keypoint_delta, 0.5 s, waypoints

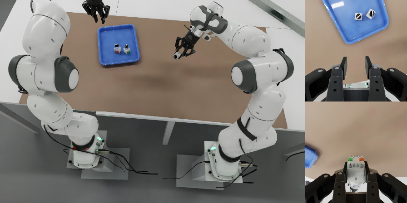R 171 992 784, -50 81 -29, 70 18 -69, 32. L -258 771 826, 1 100 -5, 96 -3 -27, 36. Camera 1114, 2 90 43, 100 -2 0

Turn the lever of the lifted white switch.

R454524551436391479377378515 L638552513496502495498500524
